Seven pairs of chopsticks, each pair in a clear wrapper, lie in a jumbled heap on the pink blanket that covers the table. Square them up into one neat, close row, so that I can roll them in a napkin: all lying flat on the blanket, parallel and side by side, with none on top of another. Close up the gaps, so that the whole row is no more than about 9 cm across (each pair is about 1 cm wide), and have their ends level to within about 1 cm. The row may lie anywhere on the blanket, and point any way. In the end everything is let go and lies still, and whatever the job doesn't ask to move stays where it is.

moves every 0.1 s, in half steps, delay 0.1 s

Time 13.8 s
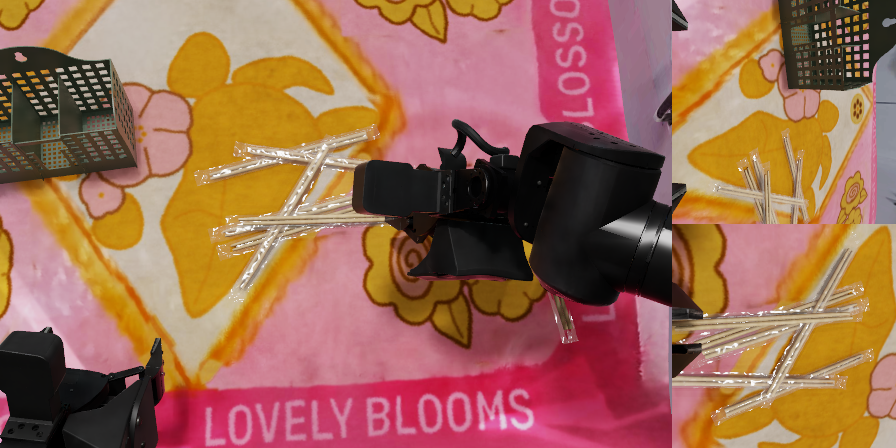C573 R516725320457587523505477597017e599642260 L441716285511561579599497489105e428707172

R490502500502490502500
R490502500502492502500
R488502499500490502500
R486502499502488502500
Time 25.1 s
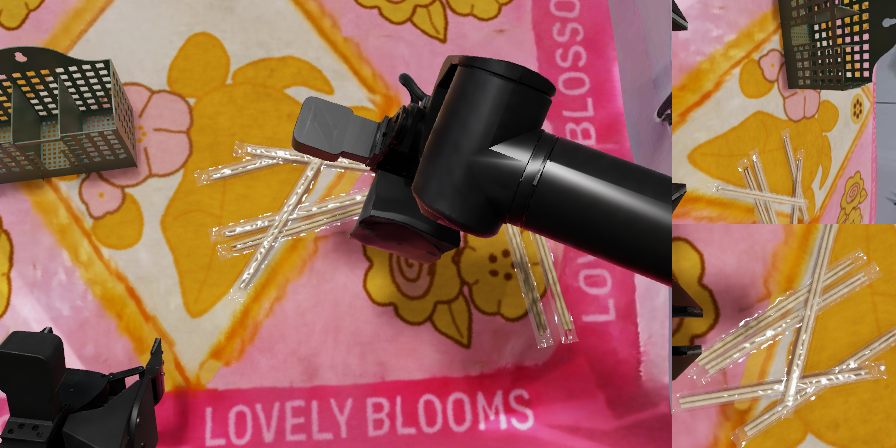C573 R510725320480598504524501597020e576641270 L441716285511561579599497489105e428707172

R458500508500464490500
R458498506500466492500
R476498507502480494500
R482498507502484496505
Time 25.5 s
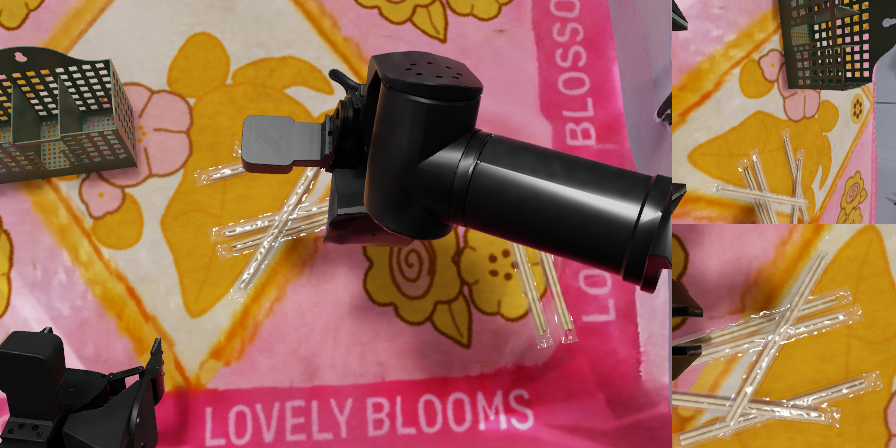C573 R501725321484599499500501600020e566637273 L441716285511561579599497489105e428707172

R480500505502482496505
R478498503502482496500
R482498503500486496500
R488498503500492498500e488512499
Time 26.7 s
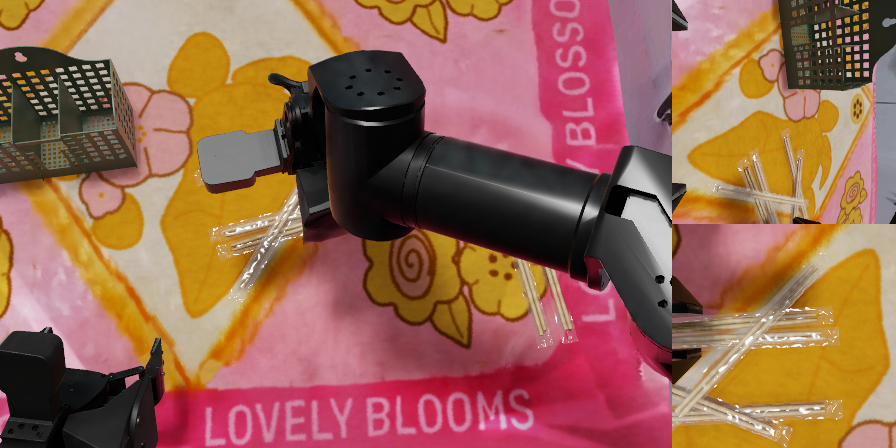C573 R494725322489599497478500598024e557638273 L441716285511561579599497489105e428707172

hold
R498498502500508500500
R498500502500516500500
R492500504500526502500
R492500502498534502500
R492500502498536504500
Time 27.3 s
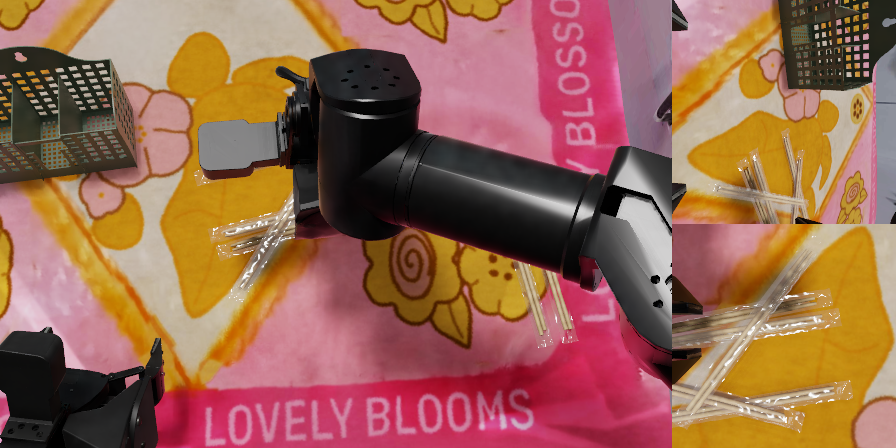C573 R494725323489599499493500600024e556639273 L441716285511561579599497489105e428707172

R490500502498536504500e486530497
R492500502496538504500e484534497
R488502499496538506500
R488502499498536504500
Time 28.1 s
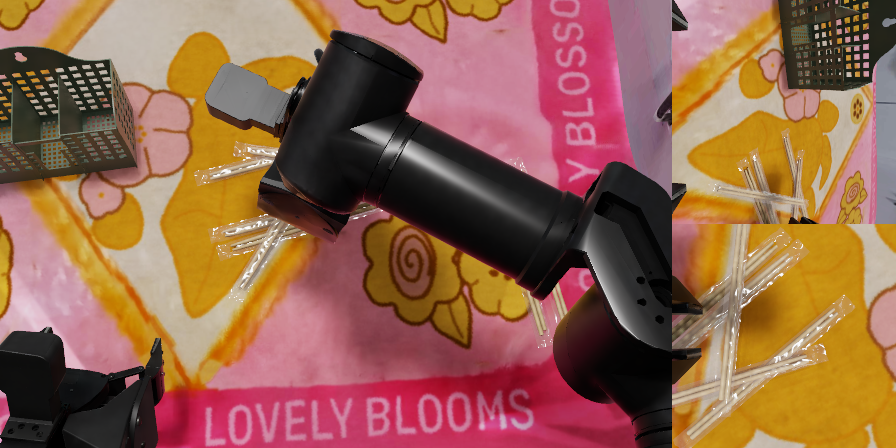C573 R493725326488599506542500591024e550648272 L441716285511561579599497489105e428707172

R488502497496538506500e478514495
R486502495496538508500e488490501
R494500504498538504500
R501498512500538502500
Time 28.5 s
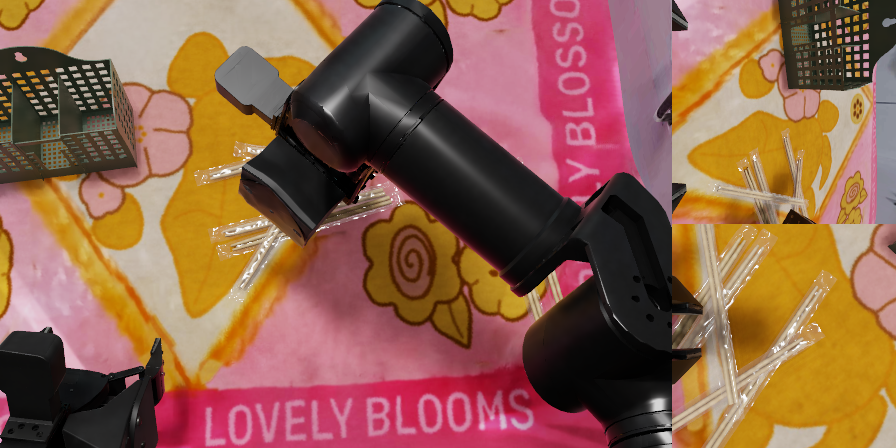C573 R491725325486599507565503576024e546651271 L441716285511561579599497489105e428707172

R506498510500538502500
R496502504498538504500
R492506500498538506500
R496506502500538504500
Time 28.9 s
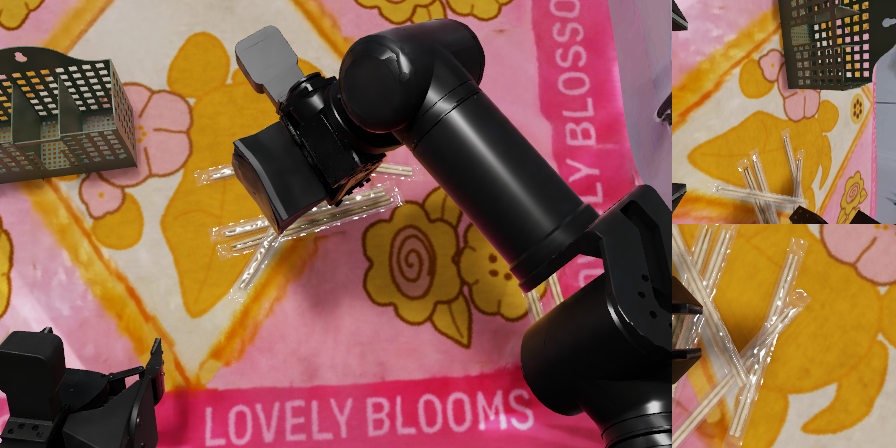C573 R491724327489599513585503553024e547653270 L441716285511561579599497489105e428707172

R494506498498536508500
R494506498498536506500e532536491
R494506500498536504500e532528491
R502508502502534500496
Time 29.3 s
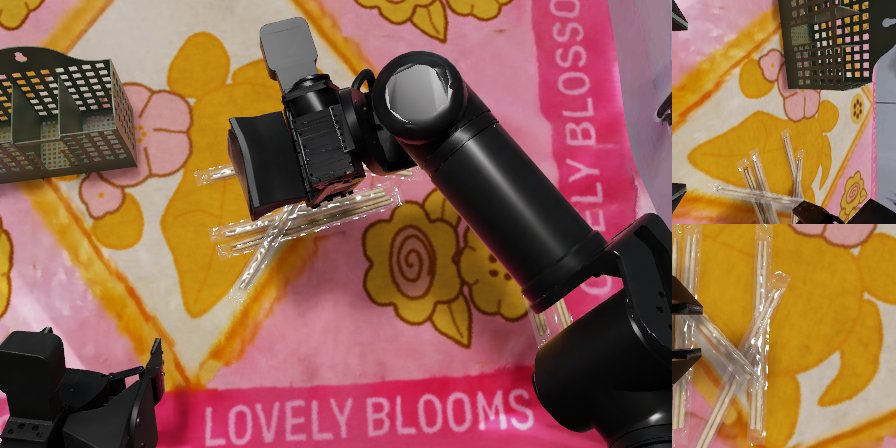C573 R490724328490598516596506527024e551662268 L441716285511561579599497489105e428707172

R498506500502536502500
R494504498500536504500
R494504498500536504500e520516493
R496504500500536504500e520510497
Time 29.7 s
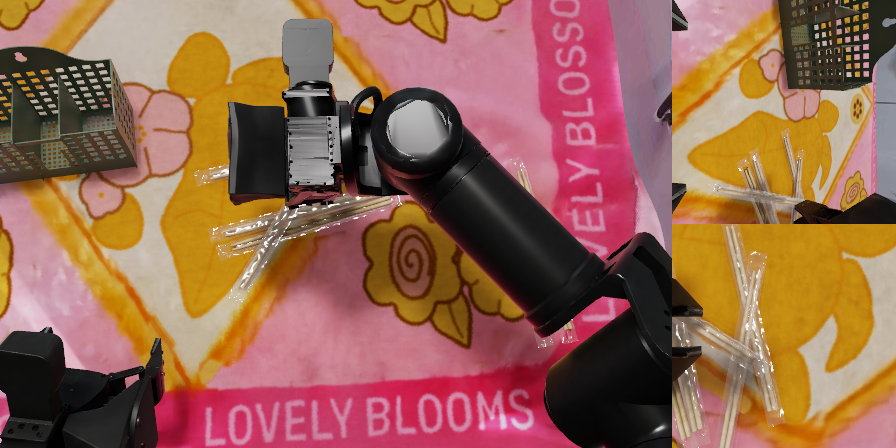C573 R490725329494598519600505504021e554668266 L441716285511561579599497489105e428707172

R502504504502534498500
R496502502502534502500
R492502498502536502500
R492502498502536502500e498504498
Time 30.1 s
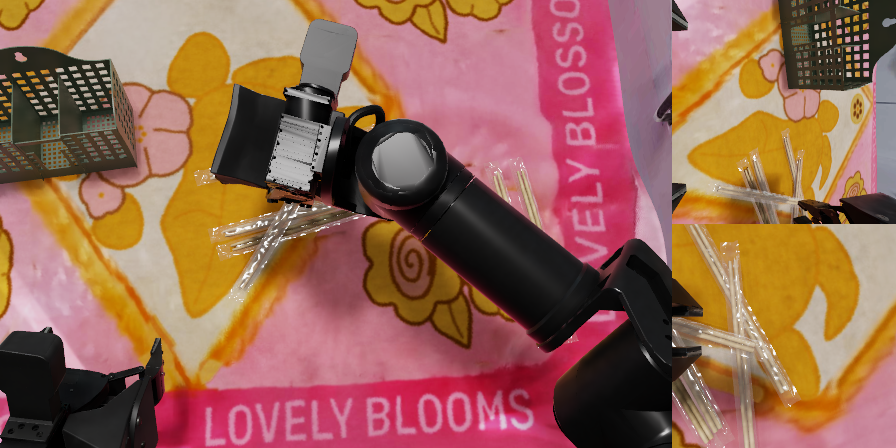C573 R490725330499598522596507474021e556671264 L441716285511561579599497489105e428707172

R488502497500534504500e496494502
R500500504502526498500
R498500502502520500500
R494500498500510500500
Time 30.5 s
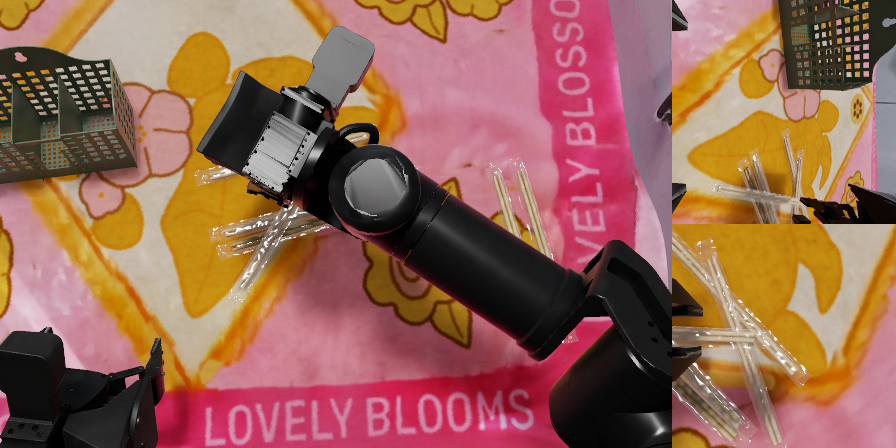C573 R489725331503597523587509452021e555671264 L441716285511561579599497489105e428707172

R496502496e502492504
Re506490506
R504498504
hold
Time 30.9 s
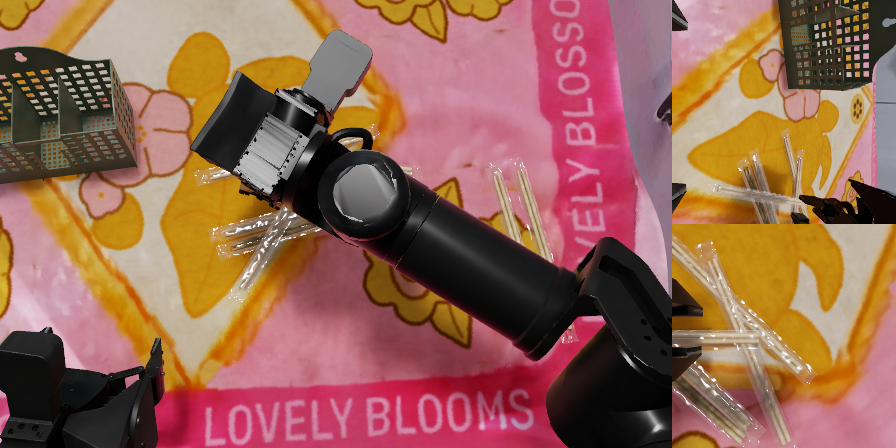C573 R488726330504597522586508450021e554671264 L441716285511561579599497489105e428707172

hold
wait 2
R502508496498500496500
R500516492494500490500
R496528490492500490504
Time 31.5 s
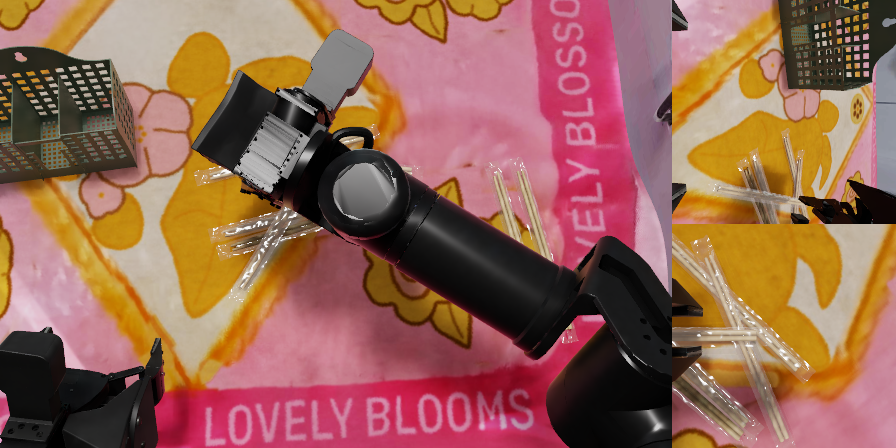C573 R489727330506598521586506450021e554670265 L441716285511561579599497489105e428707172

R494534492494500492500e482482507
R498536496e492482508
R504530502
R500518500
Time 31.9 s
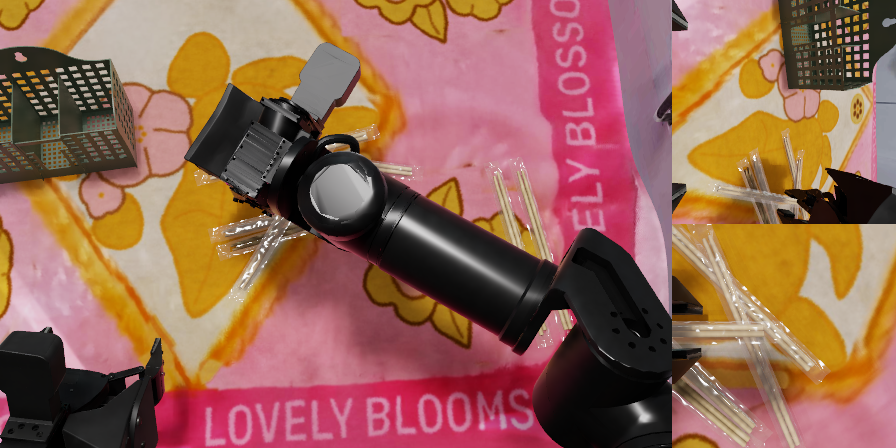C573 R489733329510598518586500449024e550668265 L441716285511561579599497489105e428707172

R498508498
R496502498500498500475e504484508
R498502498500498500475e504484508
R504498504502500498485
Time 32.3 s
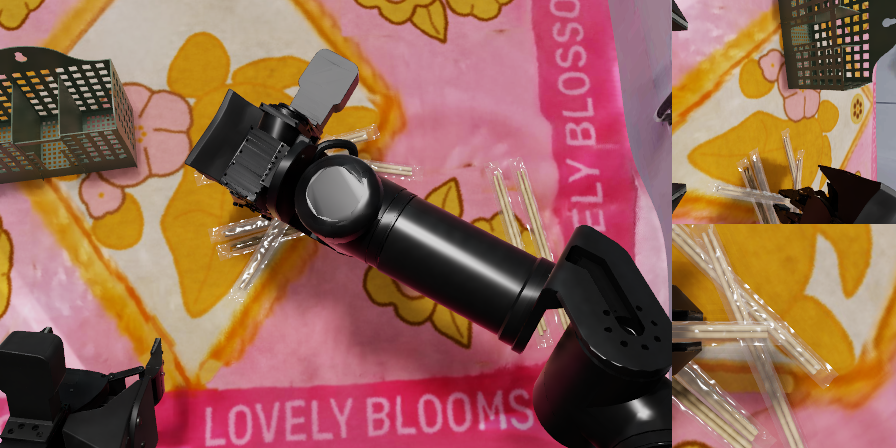C573 R488735328510598517586500450012e550667266 L441716285511561579599497489105e428707172

R502498502502500500491
R500500500500500500491
R500500498500500500491
R498482498
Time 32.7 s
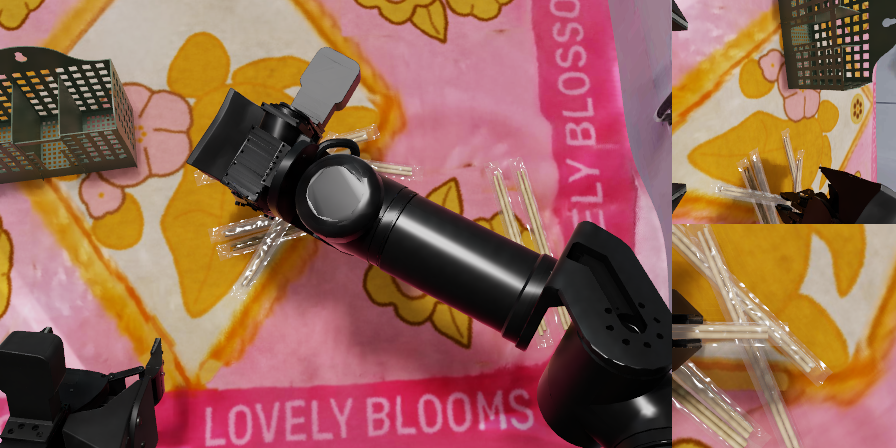C573 R489735329510598518586500449009e551666266 L441716285511561579599497489105e428707172

R498464498
R498454502
R498454504e511462517
R496472502e507468512
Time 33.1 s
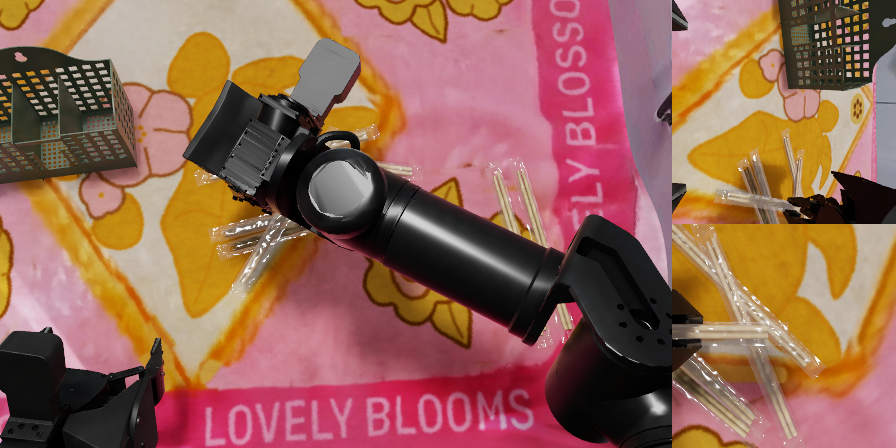C573 R489729328510598517586500449009e552664267 L441716285511561579599497489105e428707172

R502486506
hold
hold
hold
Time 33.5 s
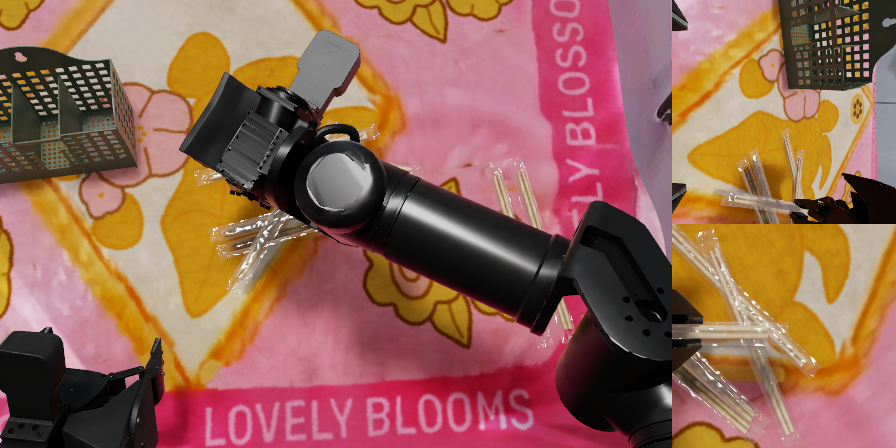C573 R489726329510598518586500450009e554661269 L441716285511561579599497489105e428707172

hold
R520500497500492500491
R540500494500484500491
R562502491498478500491
R569502487498472500491e582472502
R558502491500478500491e566466503
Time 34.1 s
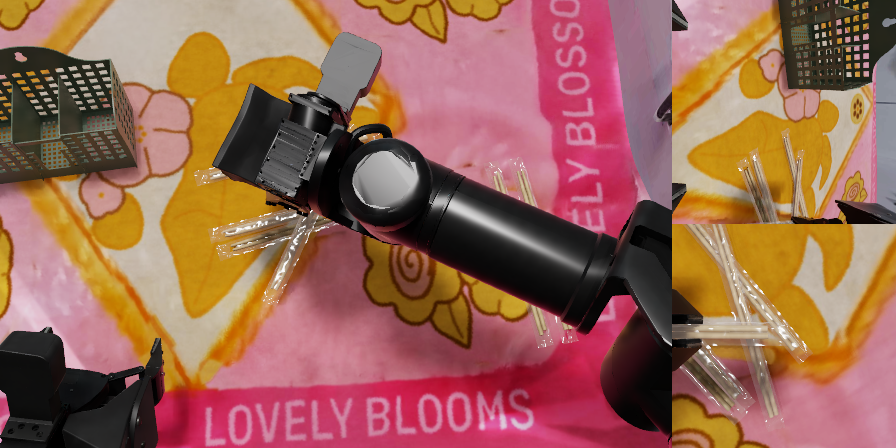C573 R497727327507598518592501461009e564660269 L441716285511561579599497489105e428707172

R562498495500478498491
R565498489500474500491
R562500493500478500491
R562500491498478498491
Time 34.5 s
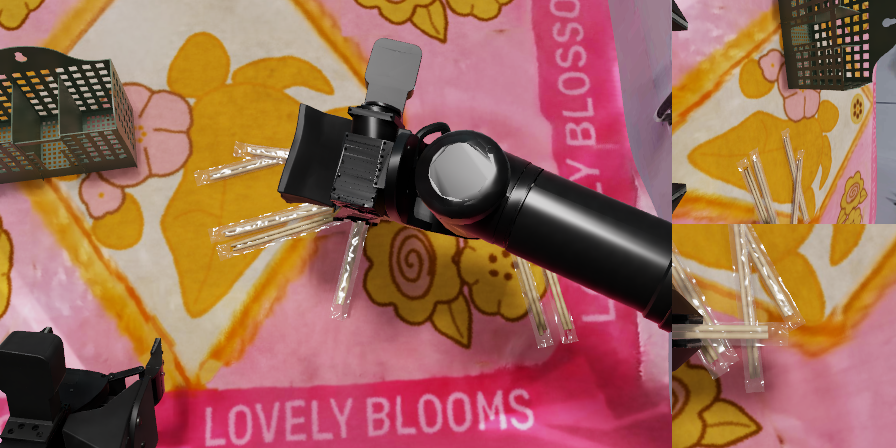C573 R510727325504598519598501478009e577655268 L441716285511561579599497489105e428707172

R565500487498474498491
R562500493500478500491
R562500493500478500491
R567500489500474498491
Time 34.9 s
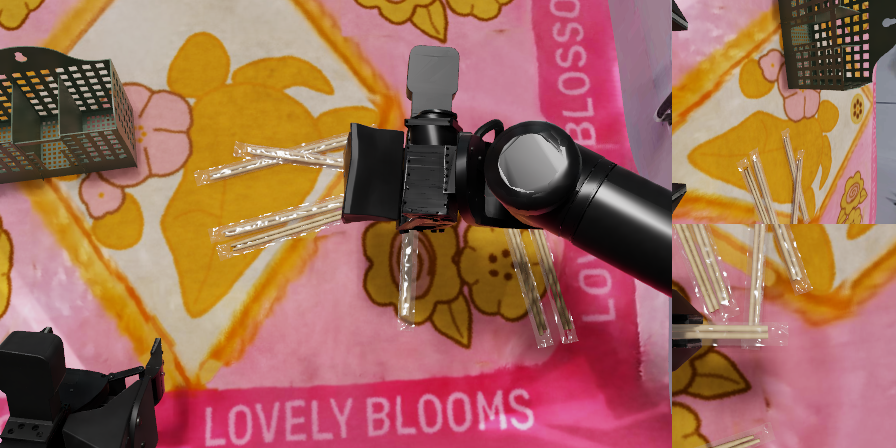C573 R522727323500598518600501495009e587652265 L441716285511561579599497489105e428707172

R562500493500478498491
R554506492498482500491
R550510492498484500491
R550512494500488498491
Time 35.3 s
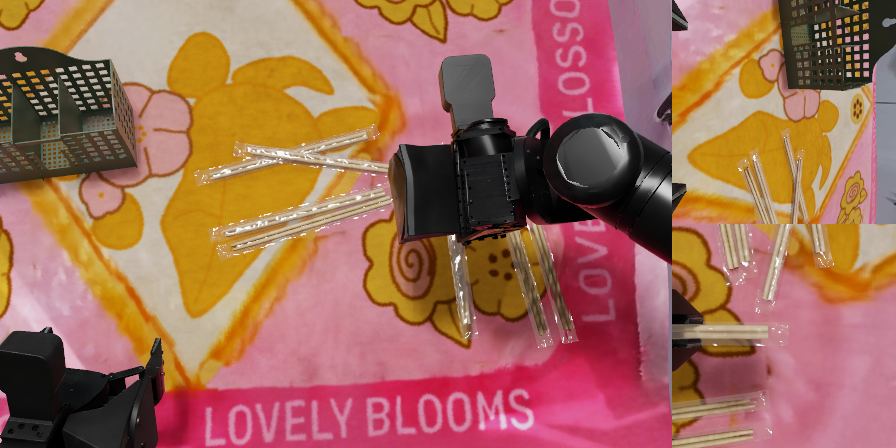C573 R533728320497598517599501512009e594649262 L441716285511561579599497489105e428707172

R540508496500490498491
R524504497500492500491
R516508499
R516512499
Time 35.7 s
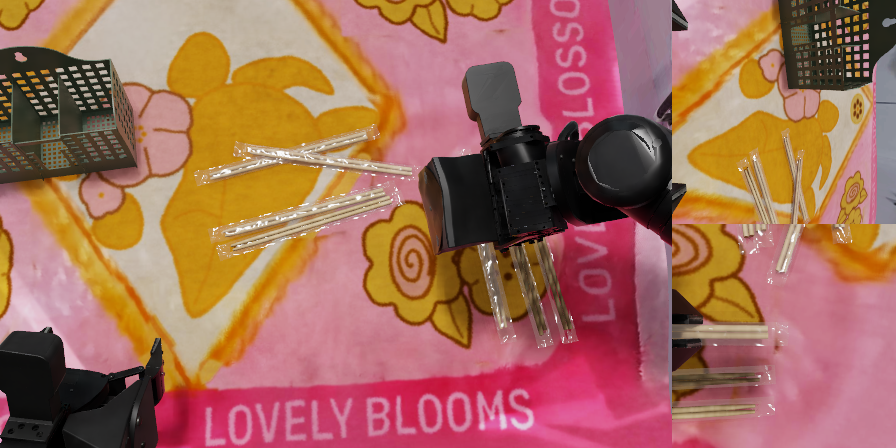C573 R540730320496598517598500518009e598648260 L441716285511561579599497489105e428707172

R514514497498498498491
R512512495
R510510498
R510510496500498500491
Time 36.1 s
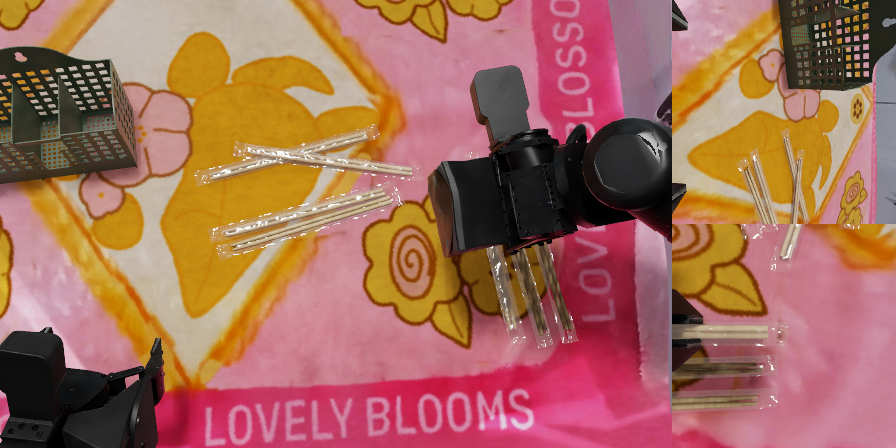C573 R542732319497598517598500519009e599648259 L441716285511561579599497489105e428707172

R512510497
R510508496
R504506498
R502504498
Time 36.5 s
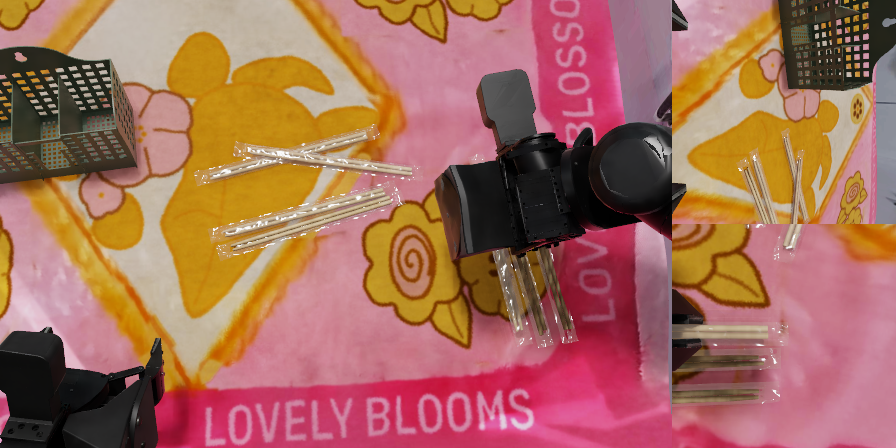C573 R544733319497598517598500520009e600649258 L441716285511561579599497489105e428707172

hold
hold
R500508498500496500491
R500516496
R502516498
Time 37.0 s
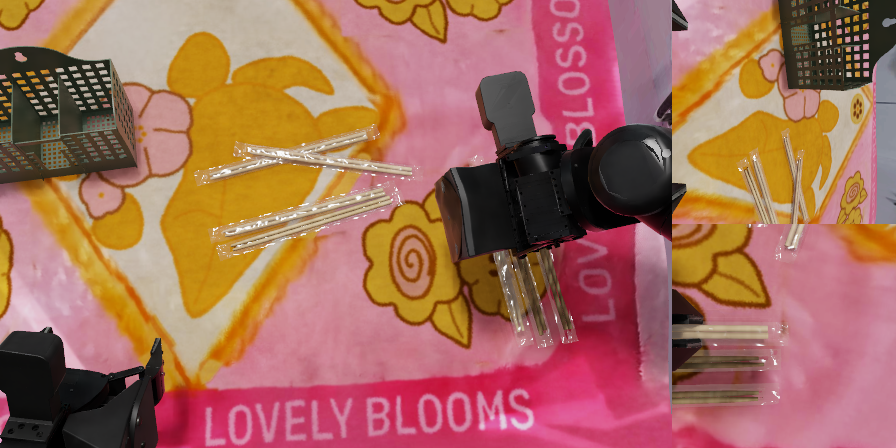C573 R544734319496598517598500521009e600649258 L441716285511561579599497489105e428707172

R500512498
R498506500
R496504500
R496502500500500500514
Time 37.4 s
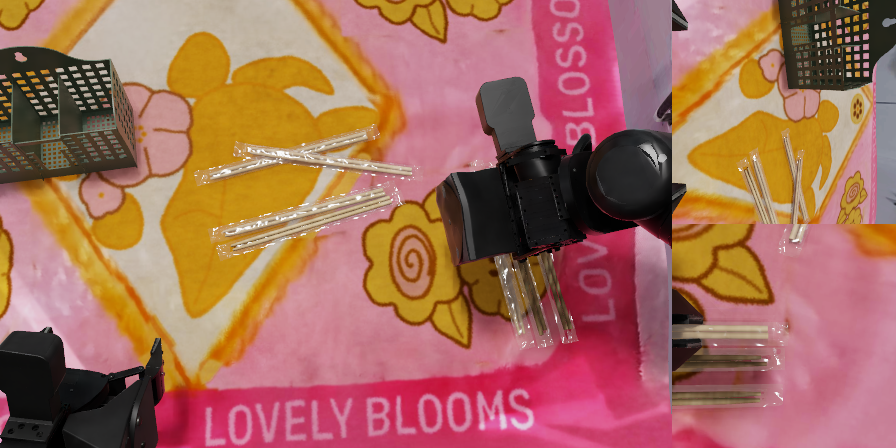C573 R545736319496598517598500521009e599650258 L441716285511561579599497489105e428707172

R498502500500500500505
hold
hold
hold
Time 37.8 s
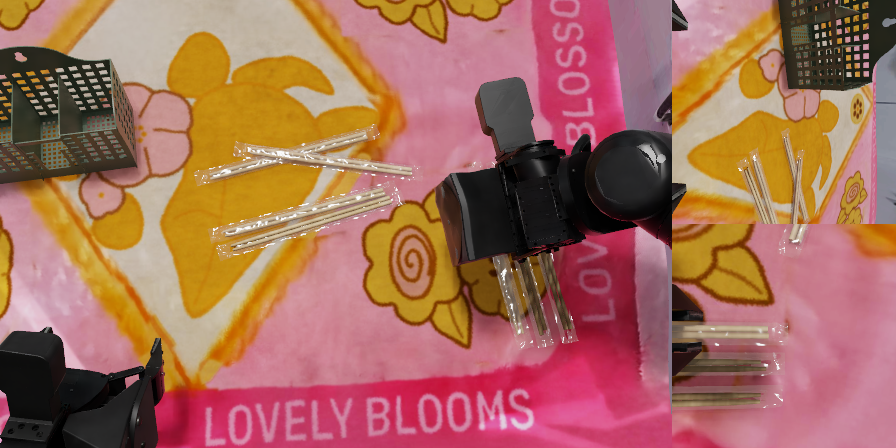C573 R545736319496598517598500521015e599650258 L441716285511561579599497489105e428707172

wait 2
R496476502500496500500
R492454504500492500500
R473454517504480502500
R459466526508468502500
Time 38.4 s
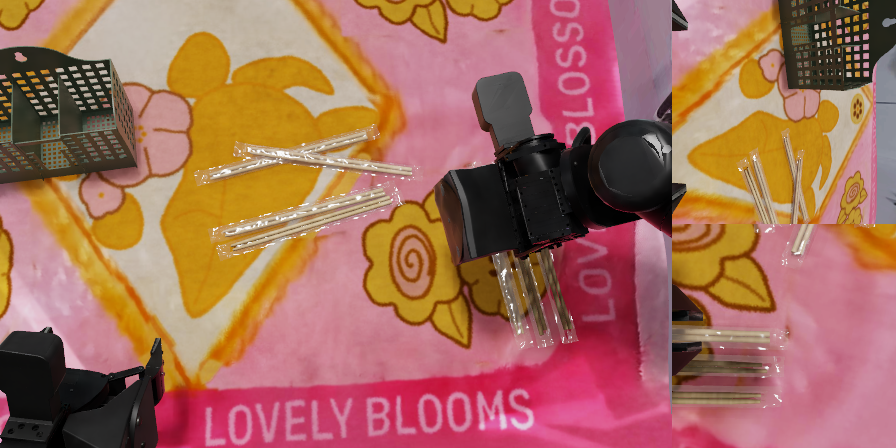C573 R543732319495599516597500526014e598648259 L441716285511561579599497489105e428707172

R453474526506462502500
R453476526506462502500
R453478528506464502500
R453482524506462502500
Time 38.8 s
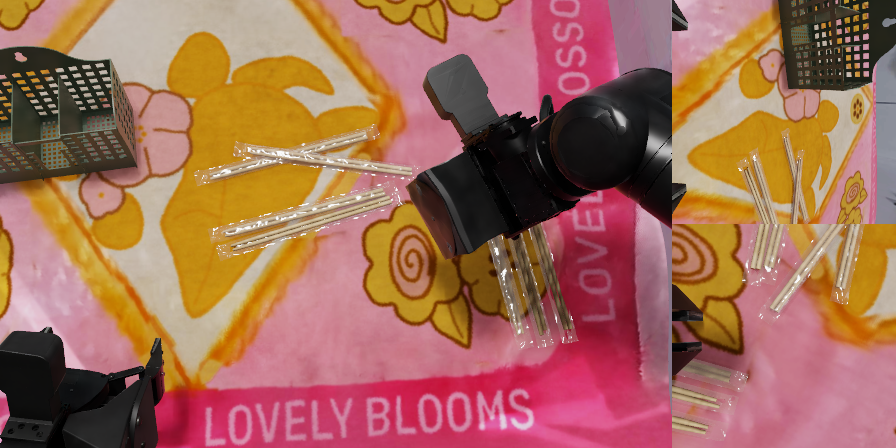C573 R534728323489598518586501551014e591645264 L441716285511561579599497489105e428707172

R453488524506462502500e463496518
R453492524506462502500e463498516
R449496522504464504505
R453496520504464504500
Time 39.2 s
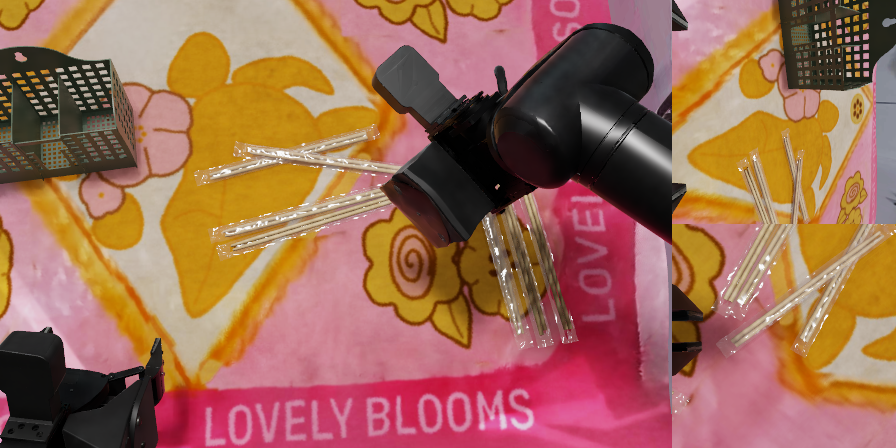C573 R524727328481597517568500573015e584643268 L441716285511561579599497489105e428707172

R457496522504462504505
R457498522504462502500
R457498524506464502500
R461500522504466504500
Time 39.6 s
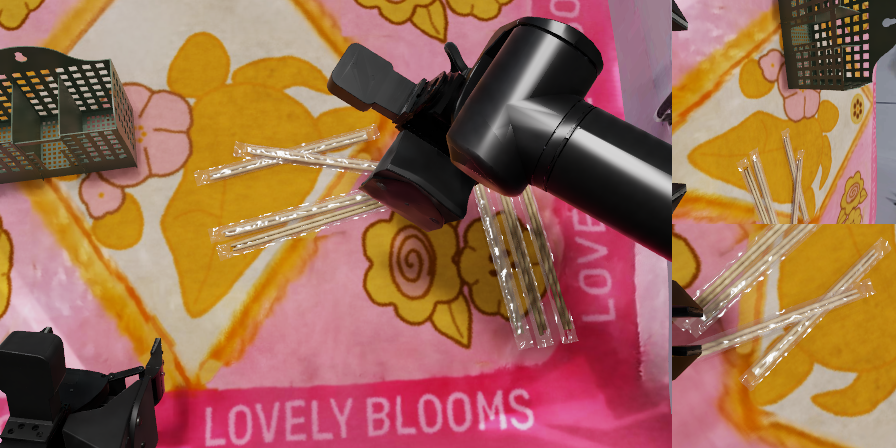C573 R515726332474596513548501588019e577641270 L441716285511561579599497489105e428707172

R479500515502480502500
R483500513502484500505
R479498511502480502505
R479498511502482502500
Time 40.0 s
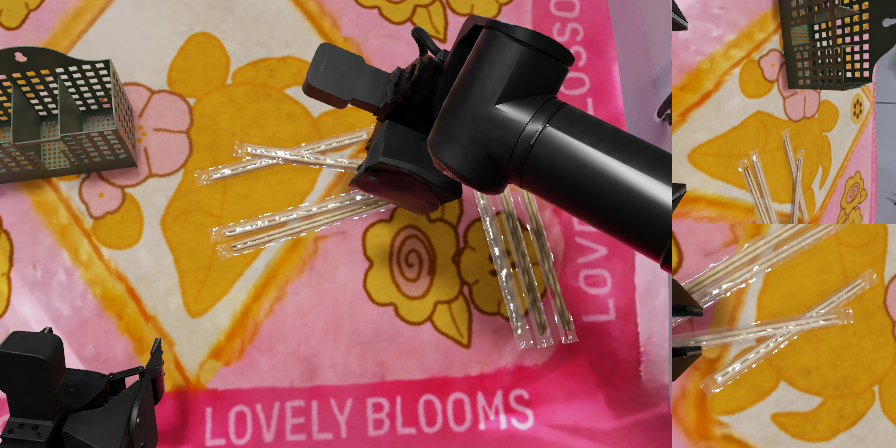C573 R508726335469595509528501596022e571640272 L441716285511561579599497489105e428707172

R485500511502488500500
R490498510502492500500
R490498506500492502500
R492498508500492502500e492512500
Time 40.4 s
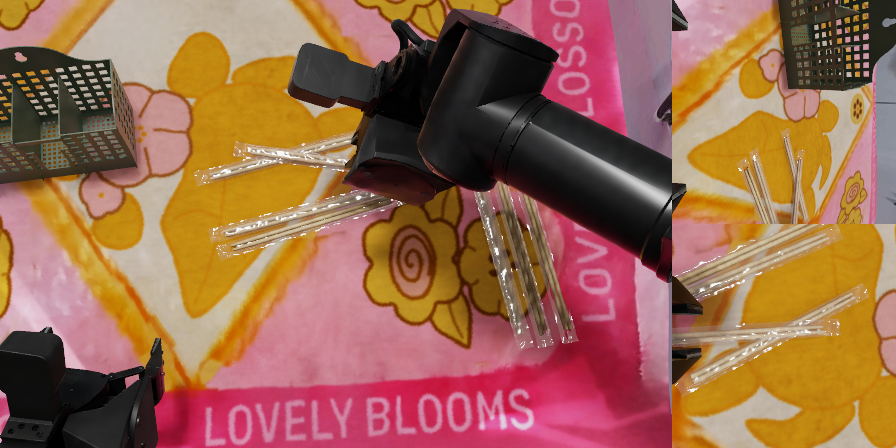C573 R505726337467594507520500598024e568640272 L441716285511561579599497489105e428707172

R490500508502492500500
R484500503500492502500
R486498503500492502500
R498500504
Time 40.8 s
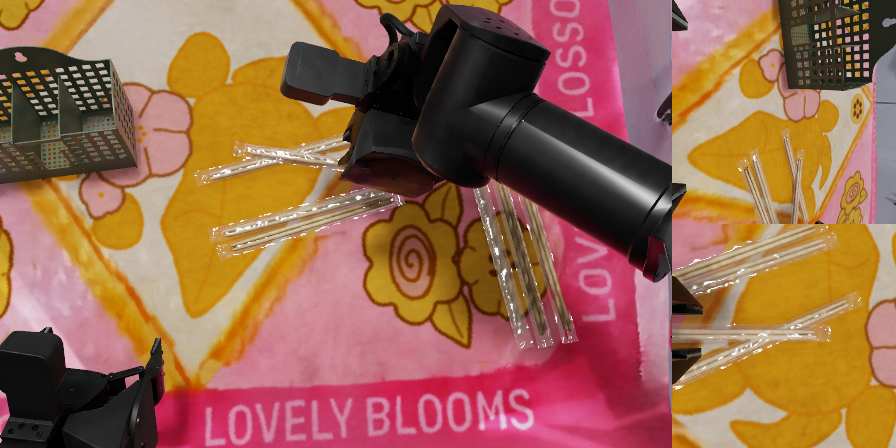C573 R503726338466594504513500599024e566642272 L441716285511561579599497489105e428707172

hold
hold
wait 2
R500512502
R500524502
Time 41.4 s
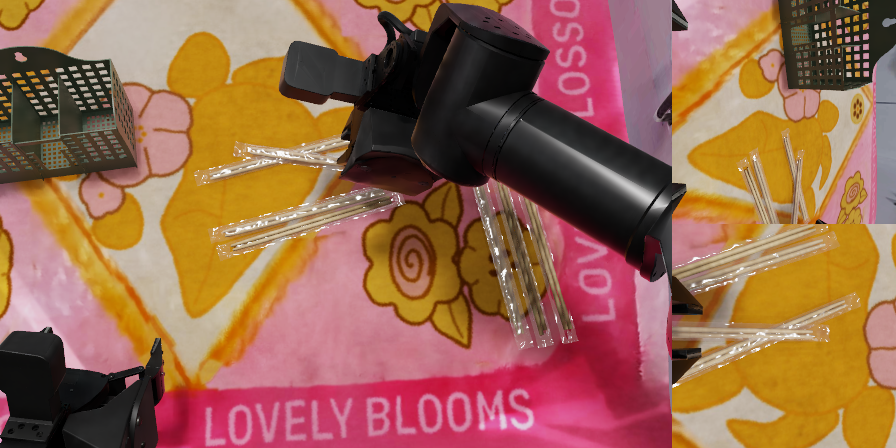C573 R503726338466594504512500599024e566642272 L441716285511561579599497489105e428707172

R500532500
R500530498
R500522500
R500518500
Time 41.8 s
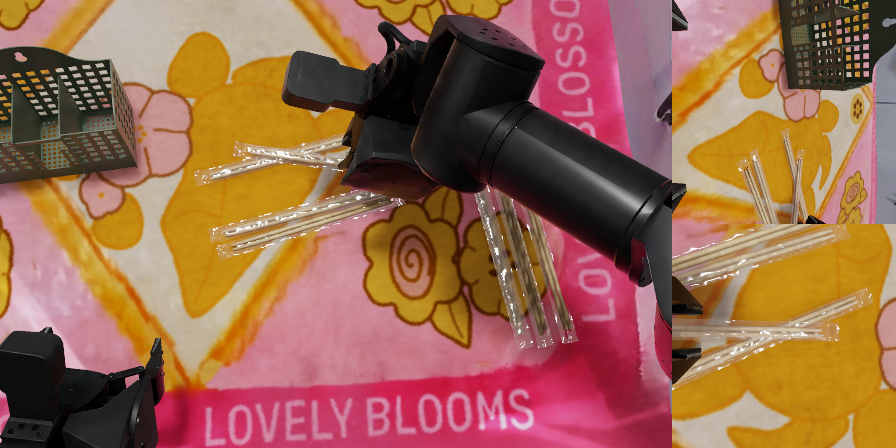C573 R503732338466594504512500599024e564645272 L441716285511561579599497489105e428707172

R498514500
R498514500
R498514500
R500510500
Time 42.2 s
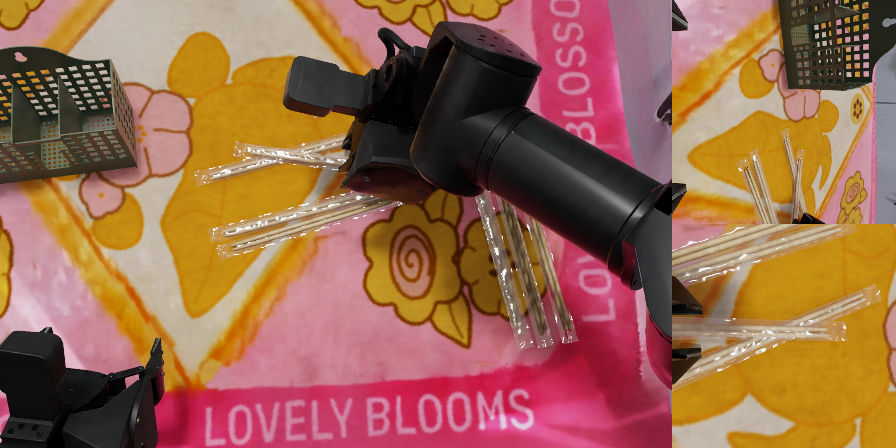C573 R503735338466594504512500599024e564647272 L441716285511561579599497489105e428707172

R500510500
R498510500e498518496
R498508500e500518496
R494504498
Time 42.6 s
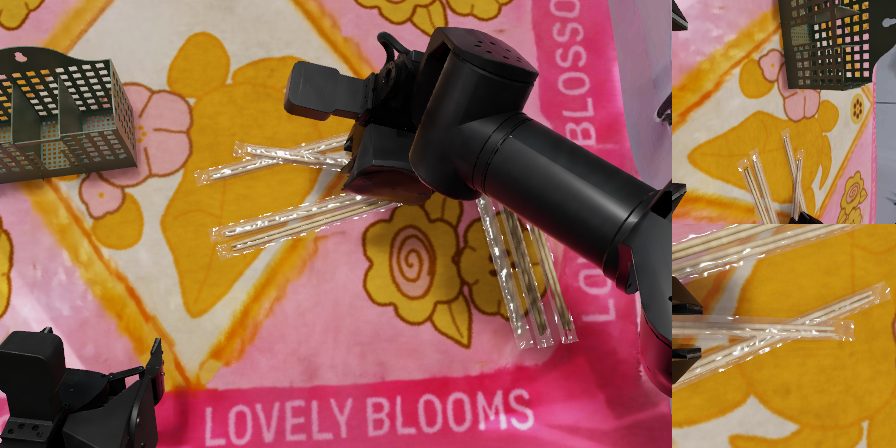C573 R503736339466594505512499599024e563649272 L441716285511561579599497489105e428707172

R498504498
R500504498
R500504496
R500504496
R500504498
R500504498
R500504496
R500504496
R500504498
R500504498
R500504496
R500504496
R500500498
R500498498
R500498498500502500475
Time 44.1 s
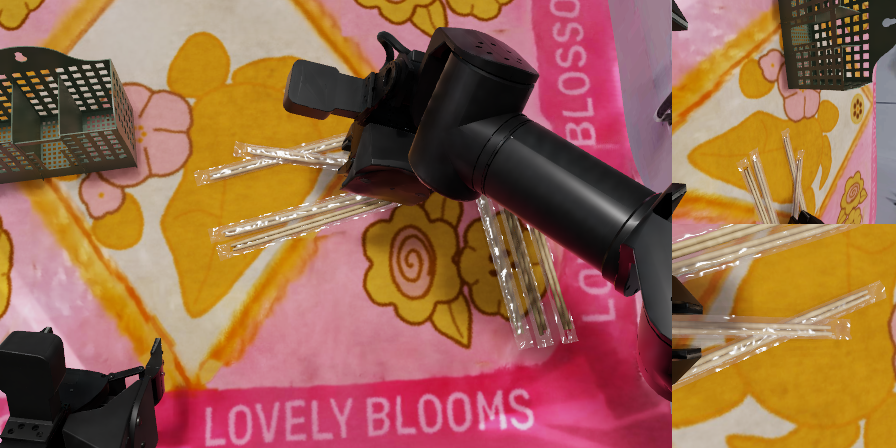C573 R503736339466594505512499599024e563650272 L441716285511561579599497489105e428707172

R500498498500502500475
R500500500500500500485
R500500500500500500491
R500500500500500500491
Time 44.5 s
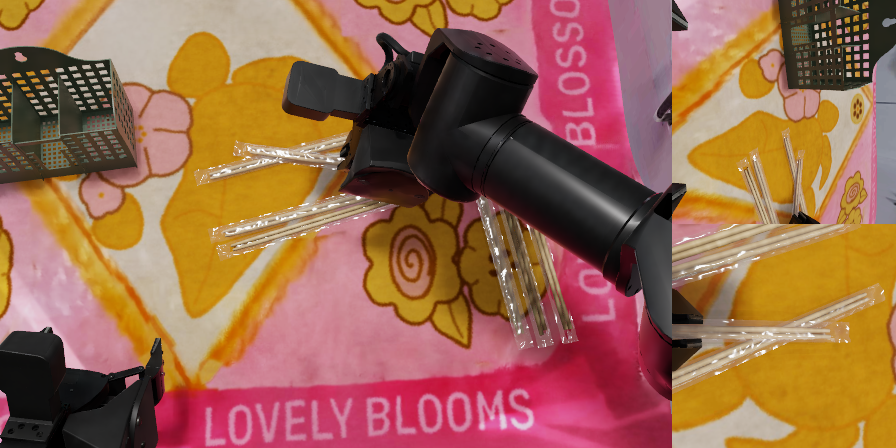C573 R503736338466594505513500599010e564650272 L441716285511561579599497489105e428707172

R500500500500500500491
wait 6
R500482500
R500464500
R500452504
R498448504
R498468504
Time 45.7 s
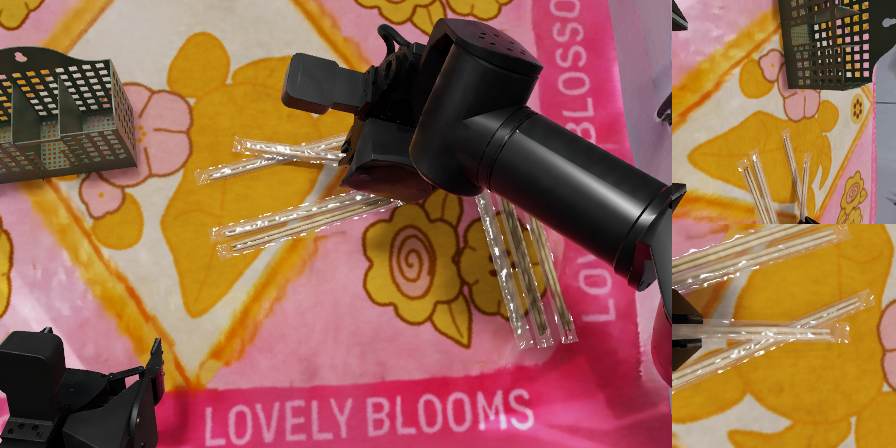C573 R503731338466594504513500599010e565646272 L441716285511561579599497489105e428707172

R498484504
R500496502
R500496502
R500496502
R500496502
R500496502
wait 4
R506500492500508500491
R515500483500518500491
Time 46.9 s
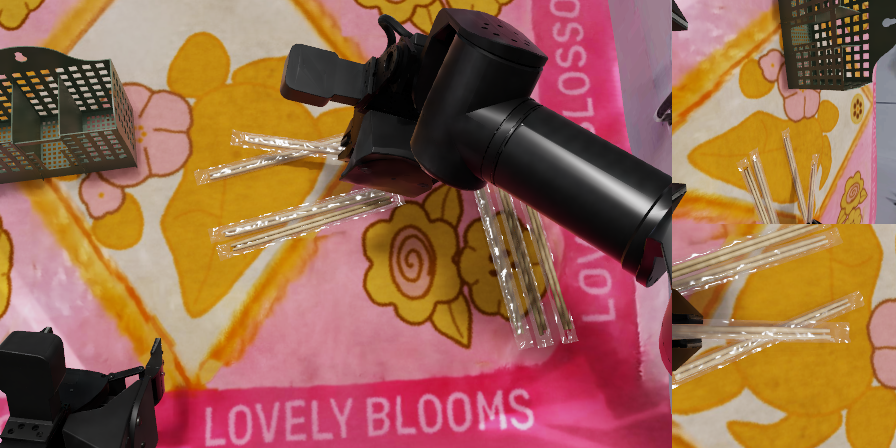C573 R503728338466594505513500599010e566645272 L441716285511561579599497489105e428707172

R525498471500528500491
R532498463498532500491
R534500459498534500491
R532500461498536500491
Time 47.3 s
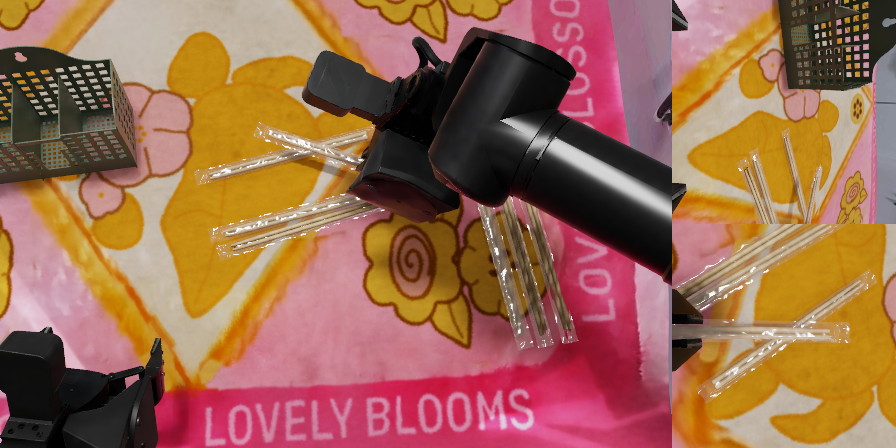C573 R509727333469594513535499594009e576645270 L441716285511561579599497489105e428707172

R532500457498536502491
R532500459498536502491
R534502459498534502491
R532502459498534502491e539550468
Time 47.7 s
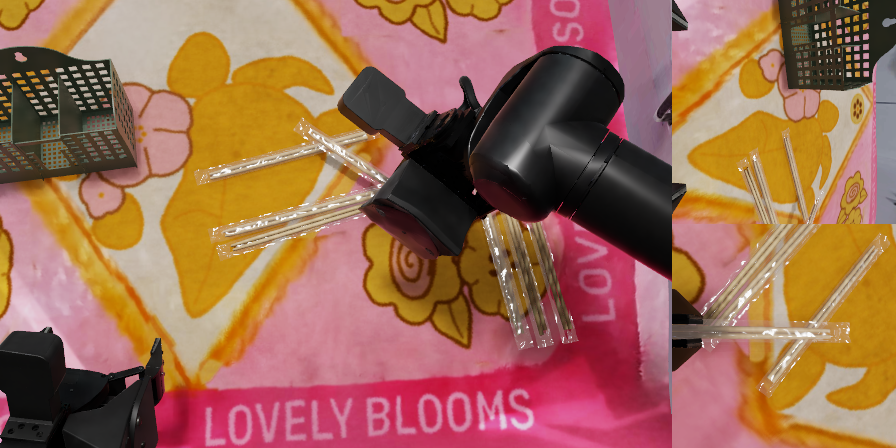C573 R517727326474594521560499580009e586651266 L441716285511561579599497489105e428707172

R536504460498536502491e540550466
R532506457496538502491
R536506460496538502491
R536504460498536502491
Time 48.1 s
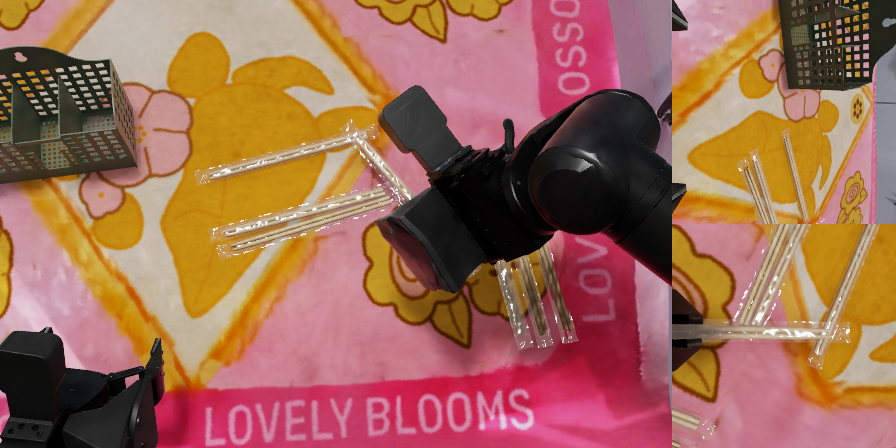C573 R525727319481594527579499561009e594659259 L441716285511561579599497489105e428707172

R538506460498536500491
R536506458498536500491
R536512460498532500491
R532514461498526500491
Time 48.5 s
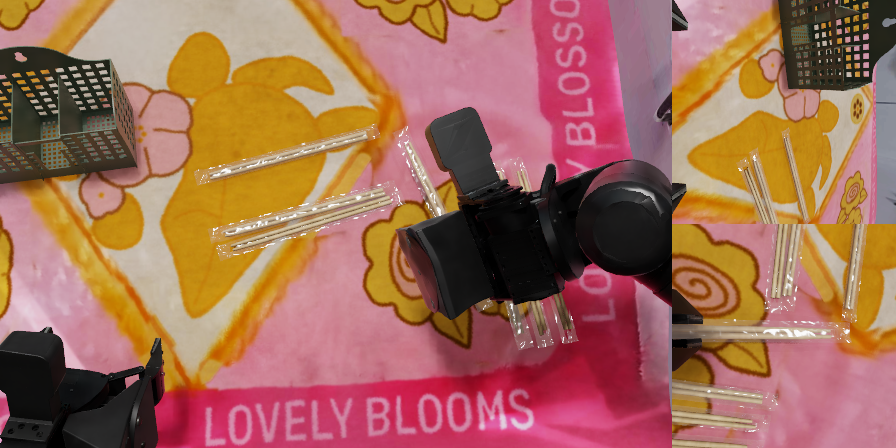C573 R533727312488594531593499537009e603662251 L441716285511561579599497489105e428707172

R525514467498520500491
R513510479498510502491
R509512484500506500491
R509514488
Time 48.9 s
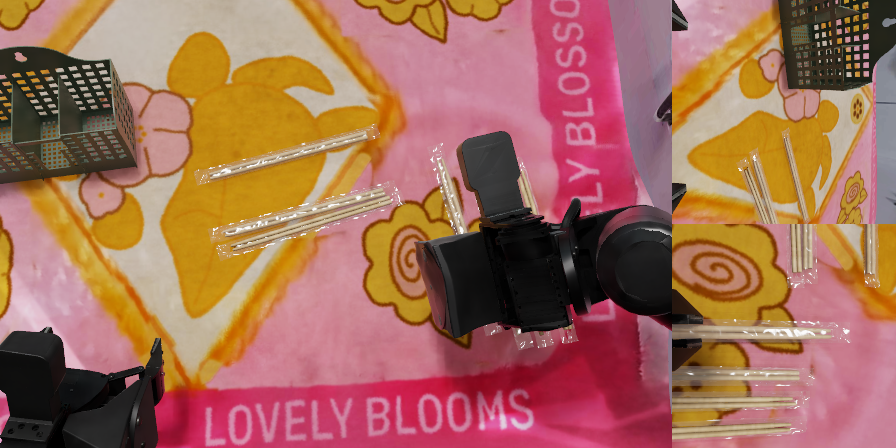C573 R537729307492595531597500525009e608664245 L441716285511561579599497489105e428707172

R509516486498504500491
R509514488
R506512490
R506510490500502500491
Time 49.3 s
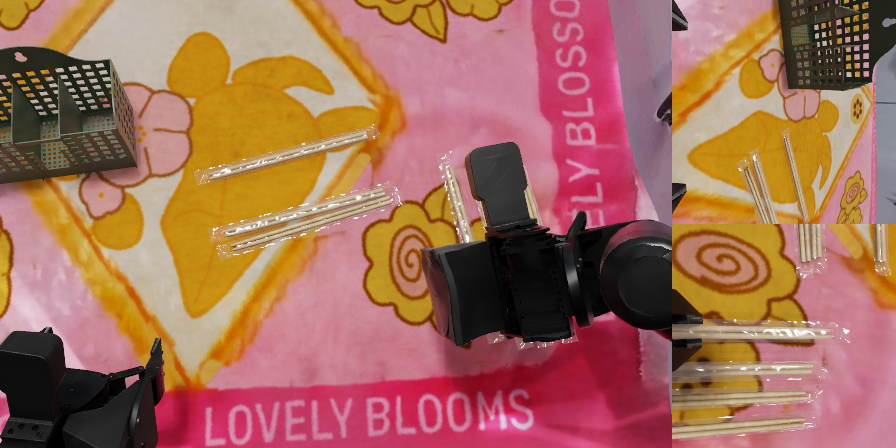C573 R539731305493595531597500522009e609665243 L441716285511561579599497489105e428707172

R506510490
R506512490500502500491
R502508494
R500504496
